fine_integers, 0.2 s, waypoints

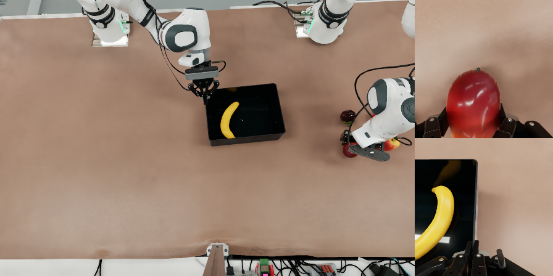R 416 -21 91, 60 9 -80, 15 -99 0, 6. L 570 587 25, 0 1 -100, -29 -96 -1, 62. Camera 889 57 1028, -31 -6 -95, -5 100 -5
41639,-2094,9081,-29280,-2178,-9850,584,56978,58708,2472,-31013,4572,67,6239

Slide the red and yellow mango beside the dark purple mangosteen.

41633,-2079,9058,-29280,-2180,-9842,0,55892,59063,3005,-31011,5109,43,2243
